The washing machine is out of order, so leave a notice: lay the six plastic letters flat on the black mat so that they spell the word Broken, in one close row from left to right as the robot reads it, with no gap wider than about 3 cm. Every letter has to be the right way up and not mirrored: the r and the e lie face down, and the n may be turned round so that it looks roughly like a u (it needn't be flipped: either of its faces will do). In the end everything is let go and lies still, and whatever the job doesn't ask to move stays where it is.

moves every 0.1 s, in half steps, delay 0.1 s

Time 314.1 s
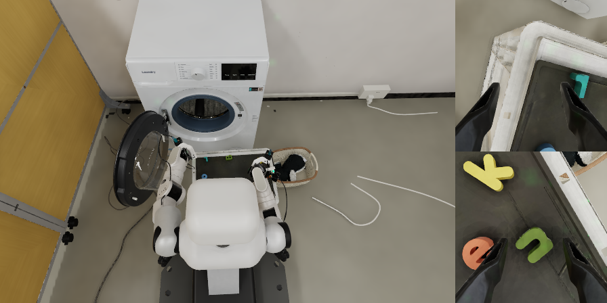C562 R543781371522588542589500455038e542751308 L456775386513589544589469534041e447728327

R499510498e472506495
R499510498e468508493
R496512495
R500512497
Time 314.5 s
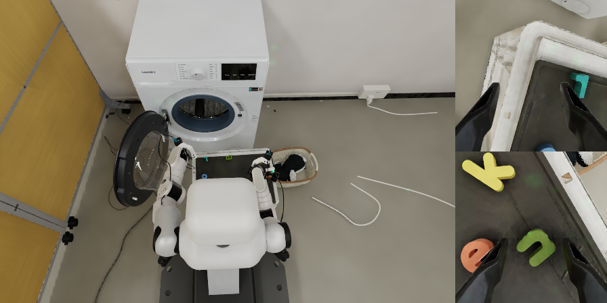C562 R543783371521588543589500455038e538752308 L456775386513589544589469534041e447728327

R500512497
R499510498e479502497
R499510498e477502498
R497512497
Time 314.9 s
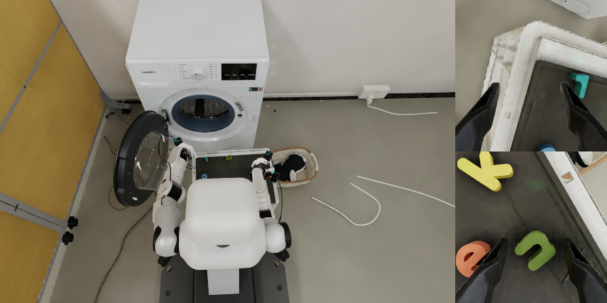C562 R543784371522588543589500455038e536753307 L456775386513589544589469534041e447728327

R500508497
R499504496
R497504497
R499504498
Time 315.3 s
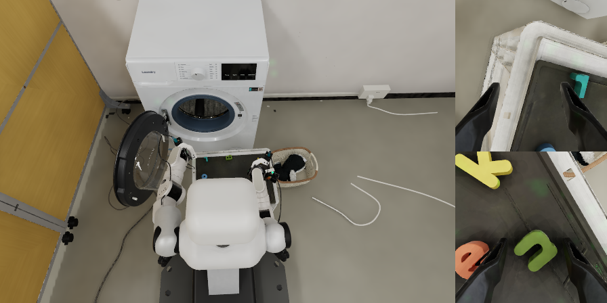C562 R543785371521588542589500455038e535753307 L456775386513589544589469534041e447728327

hold
hold
hold
R500500500500502500483
